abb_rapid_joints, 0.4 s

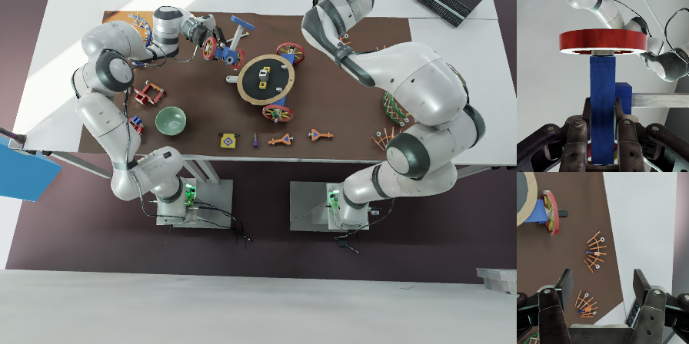R joints 21 -11 7 -106 -24 123 -40, 575 -165 435, 59 -8 -81, 79 -18 59, 64. L joints 32 44 -49 -94 -53 64 -19, 450 162 301, -72 -65 24, 61 -43 66, 23. Camera -219 11 1142, 25 1 -97, 3 -100 0
T_ROB_R: MoveAbsJ [21.3,-11.4,6.5,-105.6,-24.3,123.4,-40.2], vmax, fine, tool0;
T_ROB_R: g_MoveTo 64.2;
T_ROB_L: MoveAbsJ [31.7,44.0,-48.8,-94.3,-53.2,63.8,-19.0], vmax, fine, tool0;
T_ROB_L: g_MoveTo 23.1;

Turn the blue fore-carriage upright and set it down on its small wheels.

T_ROB_R: MoveAbsJ [24.9,-15.2,7.3,-114.4,-27.3,136.9,-51.6], vmax, fine, tool0;
T_ROB_R: g_MoveTo 63.9;
T_ROB_L: MoveAbsJ [31.5,43.9,-48.7,-94.4,-53.1,63.8,-18.9], vmax, fine, tool0;
T_ROB_L: g_MoveTo 0.1;
